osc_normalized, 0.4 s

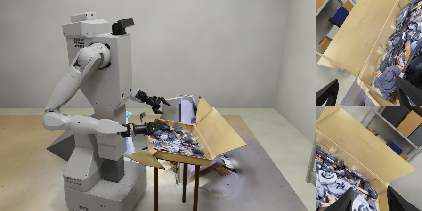R 420 -153 184, 79 61 -4, 50 -61 61, 44. L 366 164 187, 95 -16 -28, -31 -68 -66, 74. Camera 961 -1655 914, -32 88 -34, 94 34 0

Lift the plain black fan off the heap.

[-0.037, 0.167, 0.024, -0.230, -0.227, 0.328, 0.01, -0.148, -0.124, -0.006, 0.312, -0.060, -0.164, -0.66]
